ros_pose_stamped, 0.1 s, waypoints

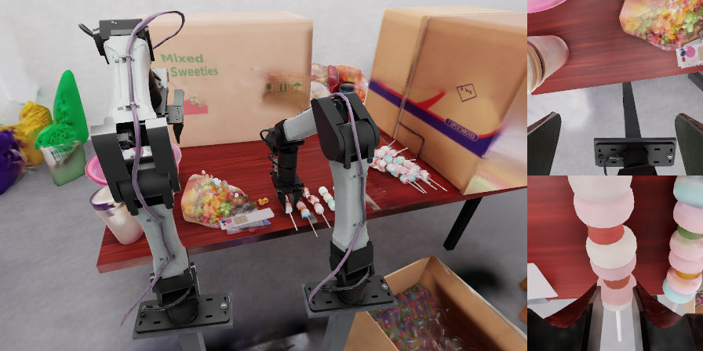R 294 -100 35, 5 -1 -100, 6 -100 1, 21. L 272 232 309, 47 0 -89, -2 -100 -1, 87. Camera -377 59 637, 81 -10 -58, -12 -99 0
right_pose: {position: {x: 0.2938, y: -0.1003, z: 0.0347}, orientation: {x: 0.999, y: 0.032, z: 0.024, w: 0.005}}
right_gripper: {position: 0.0208}
left_pose: {position: {x: 0.2723, y: 0.2321, z: 0.3092}, orientation: {x: -0.971, y: 0.011, z: -0.240, w: 0.001}}
left_gripper: {position: 0.0870}

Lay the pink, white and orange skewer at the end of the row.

right_pose: {position: {x: 0.2838, y: -0.0994, z: 0.0178}, orientation: {x: 0.999, y: 0.043, z: 0.001, w: -0.002}}
right_gripper: {position: 0.0186}
left_pose: {position: {x: 0.2721, y: 0.2319, z: 0.3094}, orientation: {x: -0.971, y: 0.010, z: -0.240, w: 0.001}}
